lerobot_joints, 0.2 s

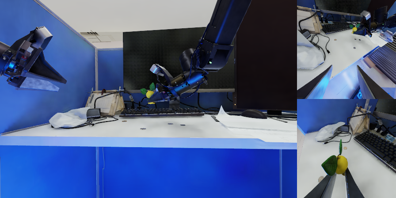R joints 17 118 67 21 -38 -20, 461 -46 87, 45 78 -44, 86 -50 -1, 17. L joints -1 65 22 11 40 10, 299 188 131, 64 -64 -42, -63 -75 20, 53. Camera -30 -33 94, 100 0 0, 0 -100 -1
{"right_j1.pos": 17.1, "right_j2.pos": 117.8, "right_j3.pos": 66.7, "right_j4.pos": 21.1, "right_j5.pos": -38.2, "right_j6.pos": -20.0, "right_grip.pos": 19, "left_j1.pos": -0.6, "left_j2.pos": 64.6, "left_j3.pos": 22.2, "left_j4.pos": 11.1, "left_j5.pos": 40.4, "left_j6.pos": 10.1, "left_grip.pos": 60}

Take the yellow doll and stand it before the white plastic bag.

{"right_j1.pos": 16.8, "right_j2.pos": 116.7, "right_j3.pos": 70.0, "right_j4.pos": 11.6, "right_j5.pos": -46.6, "right_j6.pos": -27.8, "right_grip.pos": 0, "left_j1.pos": -1.4, "left_j2.pos": 74.1, "left_j3.pos": 31.0, "left_j4.pos": 10.8, "left_j5.pos": 49.6, "left_j6.pos": 17.7, "left_grip.pos": 59}
